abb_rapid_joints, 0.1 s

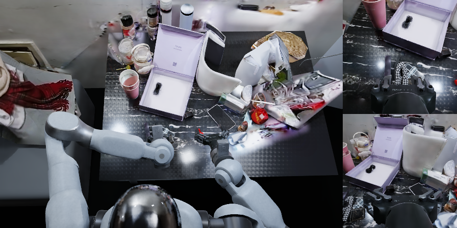R joints -88 40 18 136 59 -34 38, 426 -217 175, 82 12 -56, 14 -99 -2, 102. L joints -4 -68 77 -112 -129 -21 -85, 409 6 75, 49 7 -87, 14 -99 0, 53. Camera 3 -36 1371, 37 -2 -93, 0 -100 2
T_ROB_R: MoveAbsJ [-88.4,40.1,17.7,136.3,58.6,-33.8,37.8], vmax, fine, tool0;
T_ROB_R: g_MoveTo 101.8;
T_ROB_L: MoveAbsJ [-4.2,-67.8,76.9,-111.8,-129.2,-20.8,-84.7], vmax, fine, tool0;
T_ROB_L: g_MoveTo 52.9;

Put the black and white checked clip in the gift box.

T_ROB_L: MoveAbsJ [-5.1,-68.2,77.7,-111.7,-129.7,-21.2,-84.2], vmax, fine, tool0;
T_ROB_L: g_MoveTo 53.6;
